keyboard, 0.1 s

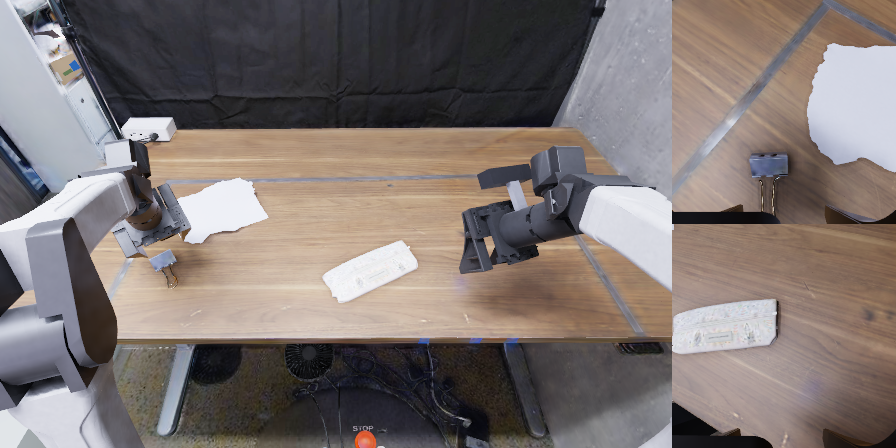R 256 516 388, -38 81 44, 89 20 40, 72. L -352 548 466, -31 83 47, 81 -3 58, 71. Camera 633, -1 72 69, 100 1 0

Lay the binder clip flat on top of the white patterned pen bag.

L> a2 f1
